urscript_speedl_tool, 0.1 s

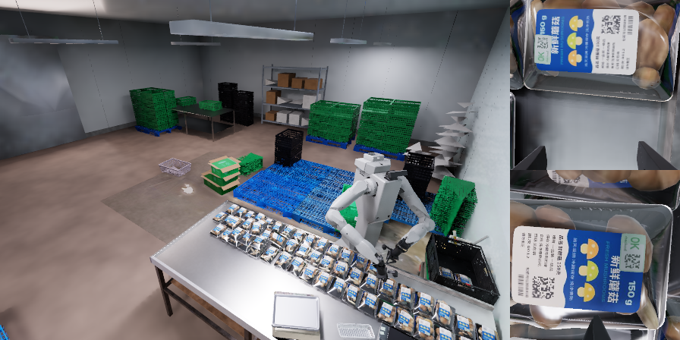R 983 1578 1248, 41 91 -11, -47 11 -87, 0. L 1105 1581 1446, -38 92 6, 48 14 86, 53. Base. Camera 1727, 0 45 89, 100 0 0

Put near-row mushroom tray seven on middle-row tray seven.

speedl(in_tool([-0.106, -0.103, 0.003, 0.00, -0.07, -0.01]), a=5) # right
rq_move(255) # right
speedl(in_tool([0.065, 0.088, 0.017, -0.09, 0.05, 0.08]), a=5) # left
rq_move(101) # left
set_base([0.000, 0.000, 0.00])
